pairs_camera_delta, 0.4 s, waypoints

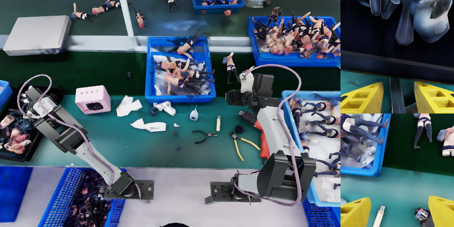R 300 -85 851, -11 -26 96, 99 -13 8, 67. L -587 37 957, -41 34 85, -2 -93 37, 35. Camera 890, -1 -47 -88

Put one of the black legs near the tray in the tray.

R: rotation rx=+0.0 ry=+0.1 rz=-0.1 grip=+1 | L: position x=+6 y=+7 z=+12 rotation rx=-0.8 ry=+1.6 rz=+0.3 grip=-1
